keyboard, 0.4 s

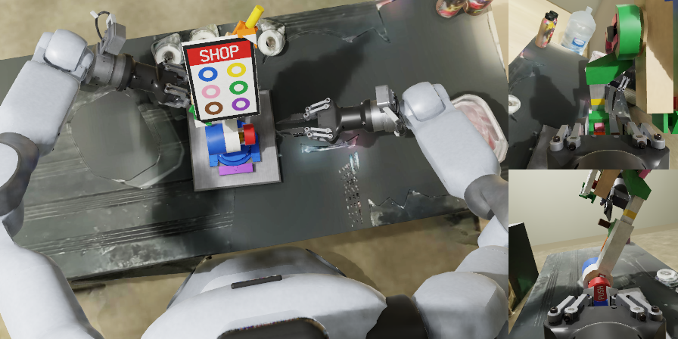R 57 1338 308, -96 26 -7, -4 12 99, 19. L -84 1264 356, 89 45 -12, 14 -50 -85, 42. Camera 1500, 0 99 16, 100 0 0

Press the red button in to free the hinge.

R> d7 r9 w1 L> a30 r15 w4 x1
